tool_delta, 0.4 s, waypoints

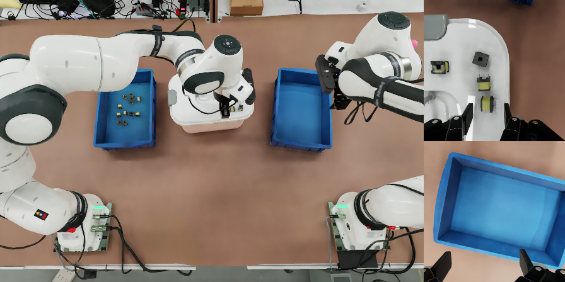R 414 800 462, 0 100 1, -12 -1 99, 90. L 38 860 443, 0 100 -1, 9 -1 -100, 46. Camera 1040, -1 94 35, 100 1 0

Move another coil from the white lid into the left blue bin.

R500500500 L504499505501500500500
